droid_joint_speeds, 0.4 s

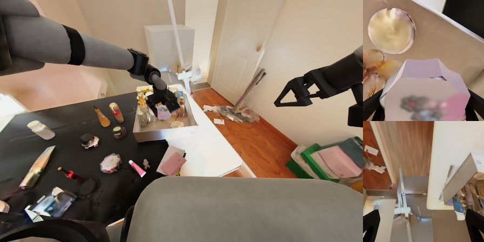R joints -67 114 -40 -143 -75 -59 4, 350 -250 313, 42 19 -89, -41 91 0, 89. L joints -95 42 -96 -86 2 -19 -62, 481 152 143, 0 0 -100, -62 78 0, 75. Torso joints 582. Base. Camera 62 60 508, 70 1 -71, 2 -100 1

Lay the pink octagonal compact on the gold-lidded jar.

[0.00, 0.00, 0.00, 0.00, 0.00, 0.00, 0.00, 0.01, 0.12, -0.26, 0.05, 0.03, 0.02, 0.27, 0.00, 0.22, 0.000, 0.000, 0.000, -0.002]
